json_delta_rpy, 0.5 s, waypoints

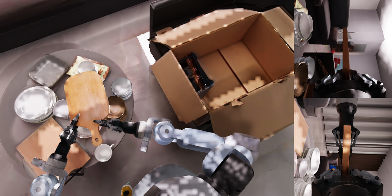R 464 -44 299, 82 57 -1, 0 1 100, 15. L 537 -7 300, 45 -89 0, 0 0 100, 18. Camera 136 -23 1134, 28 -28 -92, -71 -70 0

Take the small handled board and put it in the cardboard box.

{"right": {"position": {"x": -0.8, "y": 0.0, "z": 1.0}, "rotation": {"roll": 0.7, "pitch": 0.1, "yaw": -0.2}, "grip": 0.00}, "left": {"position": {"x": -0.3, "y": -0.1, "z": 0.3}, "rotation": {"roll": 0.1, "pitch": 0.0, "yaw": 0.0}, "grip": 0.38}}
